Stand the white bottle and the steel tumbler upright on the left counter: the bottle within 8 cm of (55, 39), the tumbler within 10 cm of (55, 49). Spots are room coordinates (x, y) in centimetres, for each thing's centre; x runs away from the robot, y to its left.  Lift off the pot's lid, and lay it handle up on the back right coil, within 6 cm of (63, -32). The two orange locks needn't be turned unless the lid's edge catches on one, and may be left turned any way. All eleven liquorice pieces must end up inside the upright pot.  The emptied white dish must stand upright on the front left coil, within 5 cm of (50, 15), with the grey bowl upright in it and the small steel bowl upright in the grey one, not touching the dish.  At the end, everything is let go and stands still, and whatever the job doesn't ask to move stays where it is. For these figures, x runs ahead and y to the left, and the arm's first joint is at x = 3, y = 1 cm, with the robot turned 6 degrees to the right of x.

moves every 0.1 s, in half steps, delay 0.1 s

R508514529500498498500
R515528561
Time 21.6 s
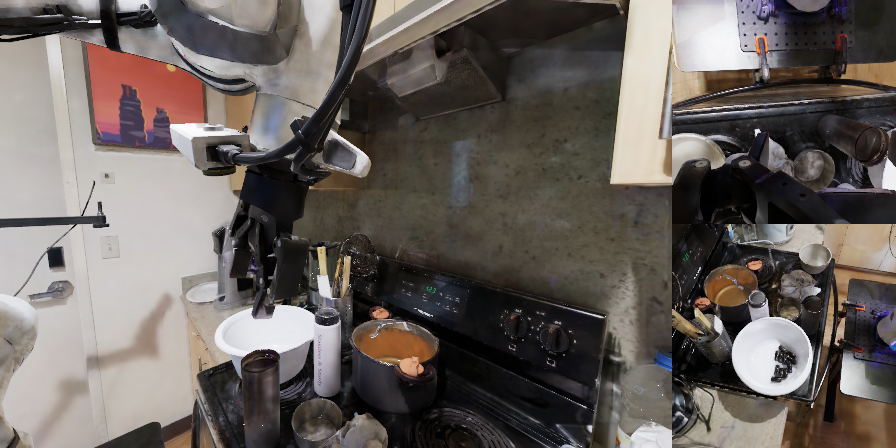C508 R472534327469595509444474579085e379469291

R527550607499496492500
R536566644499496490500
R539576664496494486500
R542578670496494486500
R542576672495490478500
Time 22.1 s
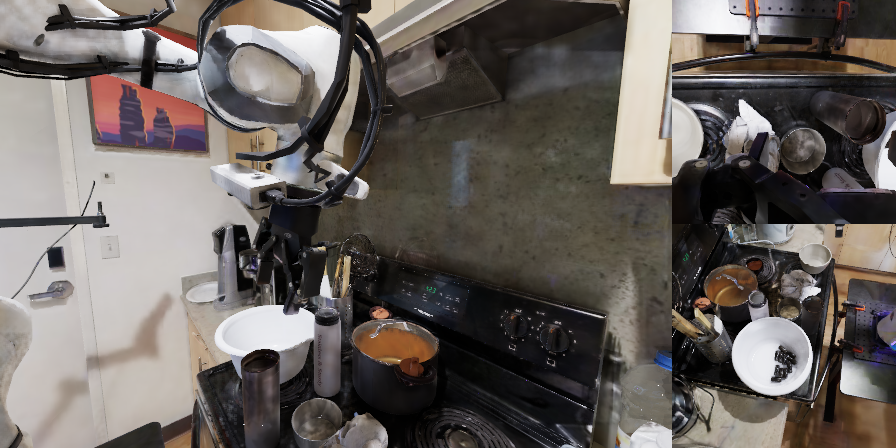C508 R477543348475597507439479576085e385466295

R546572669494486471500
R544570672496486472500
R542568670496488474500
R545570665495492480500
R552568666496494484500
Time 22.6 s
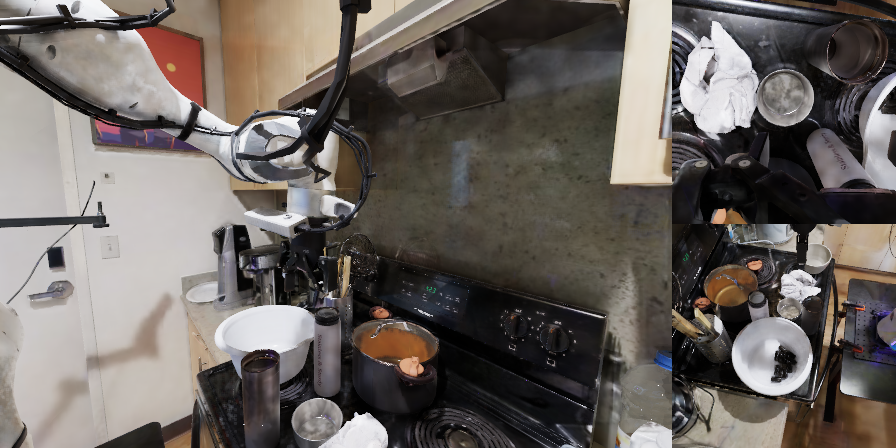C508 R484557380491600503429491570085e396464307

R558566668494496487500
R562566671494498489500
R558560655495498491500
R554552638495498493500
R543532593497500494500
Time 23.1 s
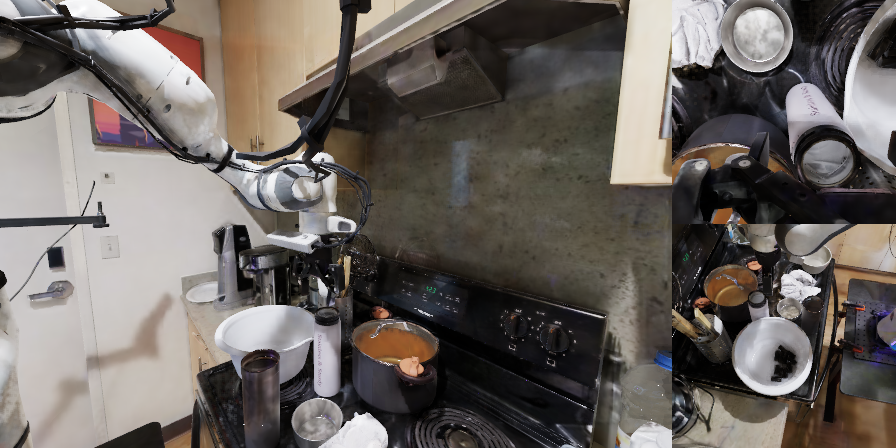C508 R490570409498600502425497566085e410465325

R534514554
R526498527
R520490511
R515488508
R513490504
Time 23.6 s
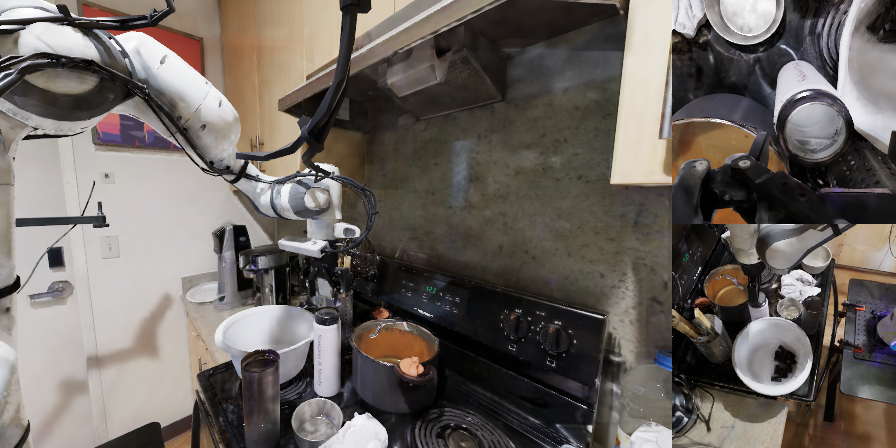C508 R493574417499600501425498566085e417468333

R513492504
R510492503
R510492503
R510494503
R510494503
R510494503
R510494503
R510494503
R508494503
R506496503
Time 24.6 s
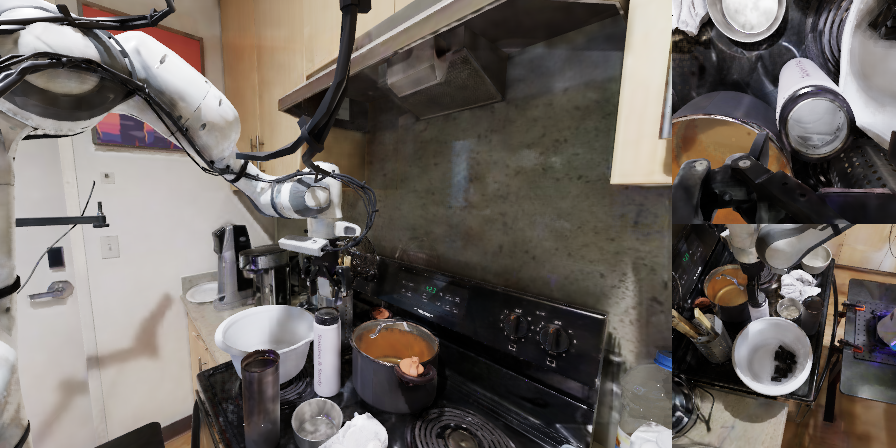C508 R494573418500600501425499566085e417468333

R504498501
hold
hold
hold
R500532502
R502562502
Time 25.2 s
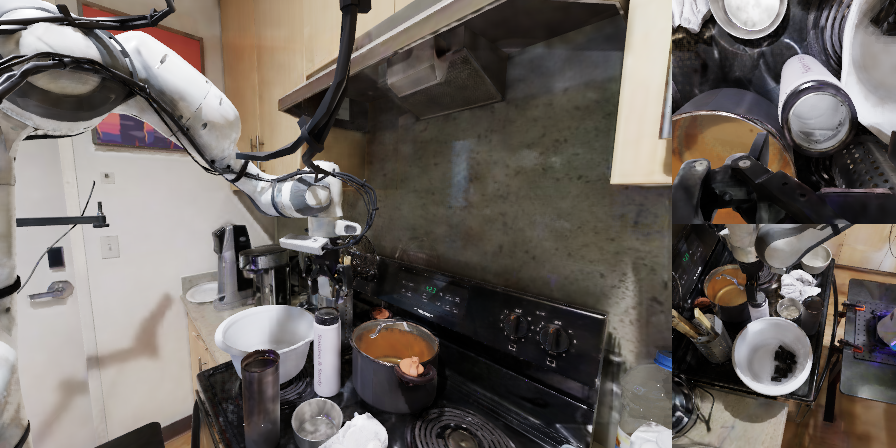C508 R495573418500600501426500567085e417468334

R503560504
R502574502
R500578500
R498558498502500498460
R497536496502500498460
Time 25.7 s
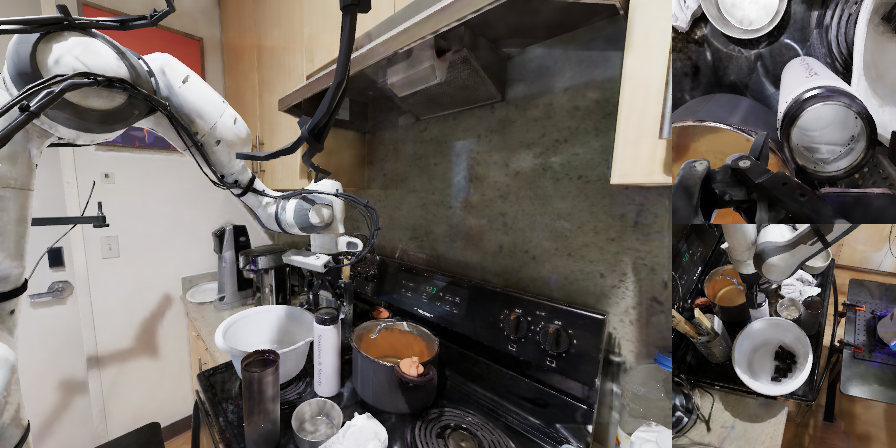C508 R495584419499600500425500567084e421470338

R497514494502500498460
R495502495502500498460
R495500495502500498460
R495500495502500498460
R495500495502500498460
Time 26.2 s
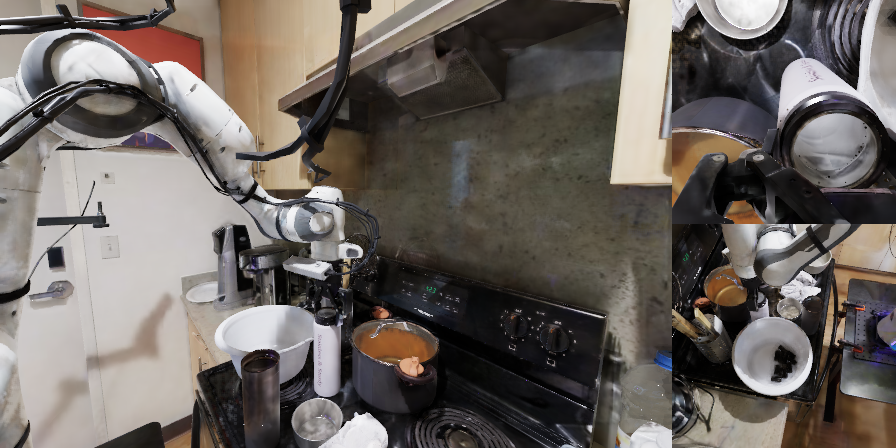C508 R495587419499600499425500567072e422471339

R495500495
R495500495
R495500495
R495500495
R503486490
R510474484
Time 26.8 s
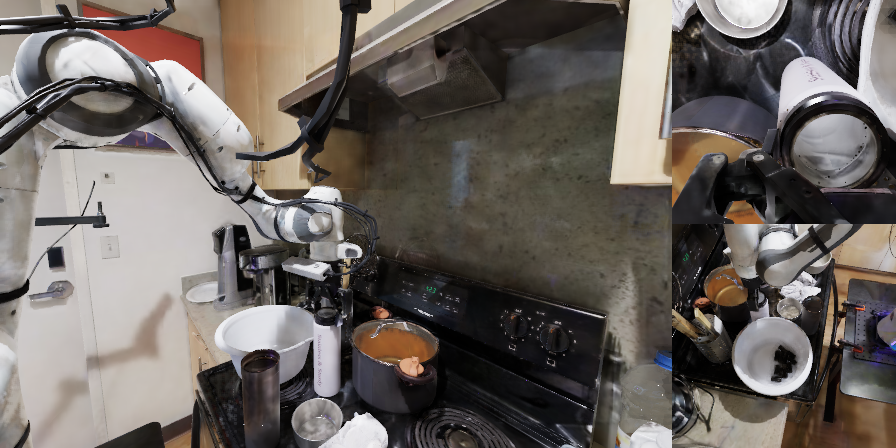C508 R495587419500600500426500567072e421470338

R517444479
R523414475
R521382477
R516362484
R511388492
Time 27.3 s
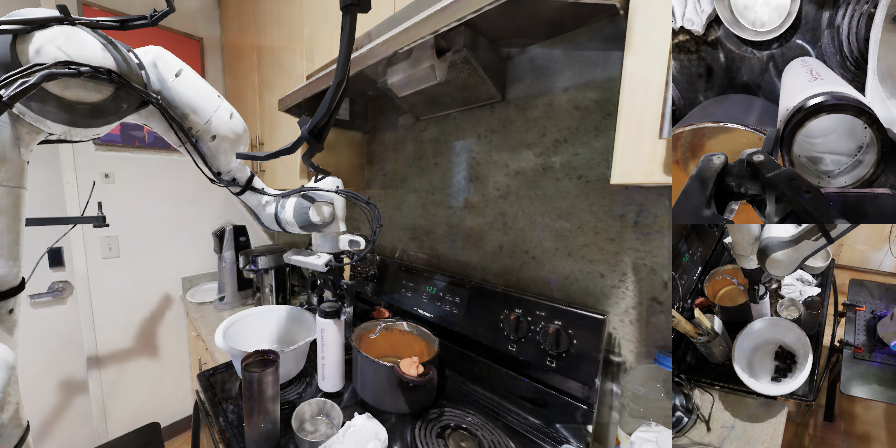C508 R498579415502600500427501568072e419469335

R506426497501496504490
R504462499501494504490
R504482501499494504490
R504486501499494506490
R504486501499494506490
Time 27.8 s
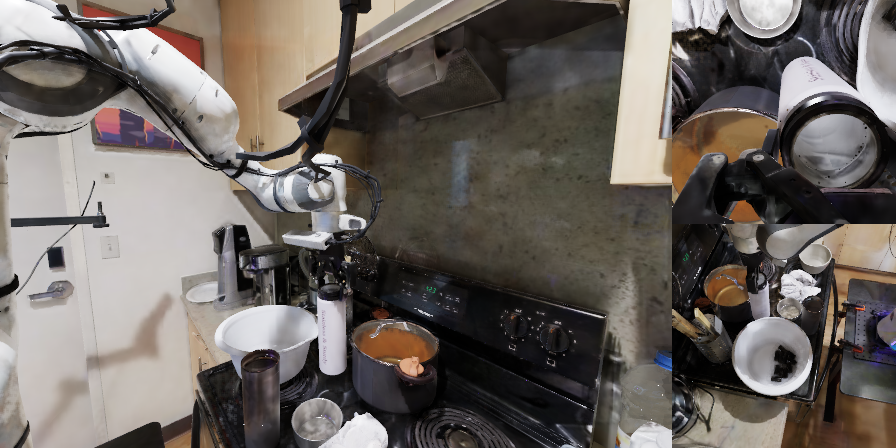C508 R498569414503600501427501569072e416467331

R504486501499494504490
R506486503499494504490
R506486503499494504490
R506486503499494504490
R506486503499494504490
R506486503499494504490
R507486505501496504490
R507490507
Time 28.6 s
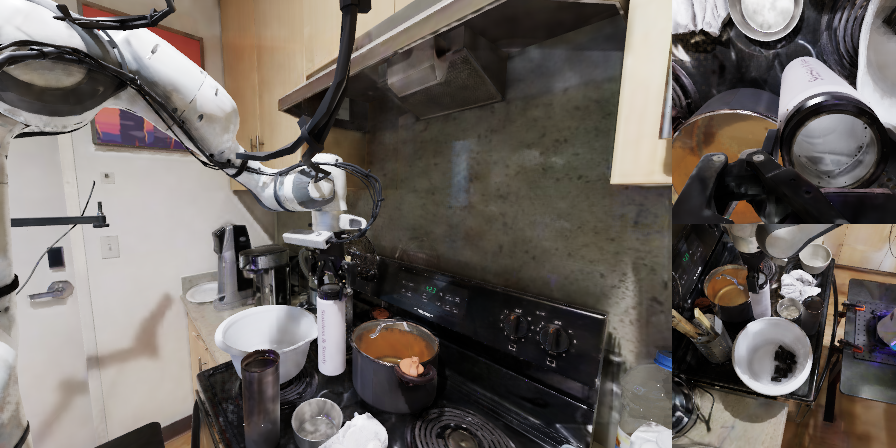C508 R498568414502600500426501568072e416467331

R505496507
R501500506
R499500506
R499500506
R499500506
R499500506
R499500506
R499498506
R499498506
R501500504
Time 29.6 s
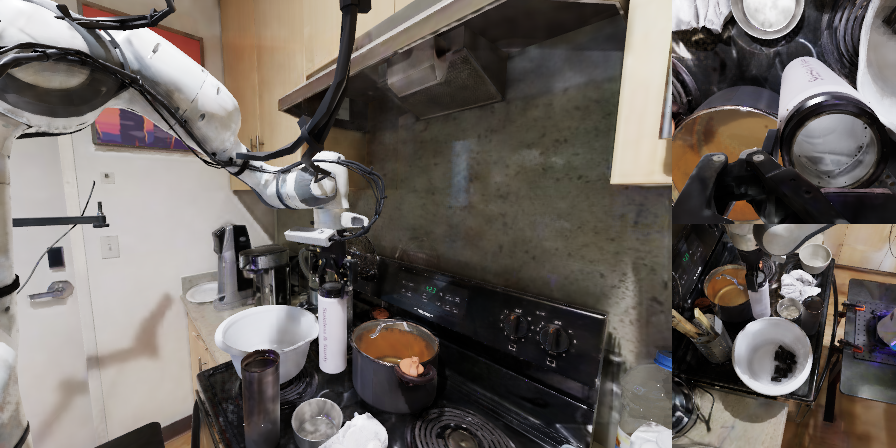C508 R499567414501600500426501567072e417467332

hold
hold
hold
hold
hold
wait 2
